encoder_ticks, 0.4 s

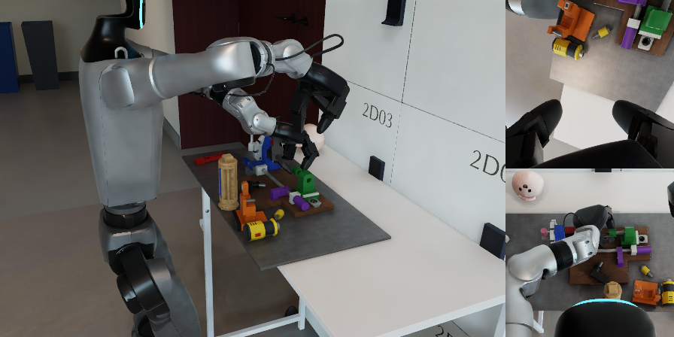R joints -99 -69 91 -14 7 49 36, 331 -163 222, -23 -7 -97, 94 26 -24, 47, tips -17 55 129, -18 112 126, -50 44 59. L joints -75 18 -92 30 -51 38 30, 380 -13 64, -5 -48 -88, 99 -13 1, 19, tips 8 70 122, 10 97 128, 46 41 54. Camera -90 -920 514, 34 85 -40, 93 -37 1
922,1260,3083,1888,2126,2603,2458,47,-17,55,129,-18,112,126,-50,44,59,1199,2258,999,2393,1470,2475,2387,19,8,70,122,10,97,128,46,41,54

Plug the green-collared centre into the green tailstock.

922,1260,3083,1888,2126,2603,2458,54,-17,56,129,-18,111,126,-50,44,58,1197,2244,1000,2402,1470,2476,2385,0,8,70,122,10,97,128,46,41,54
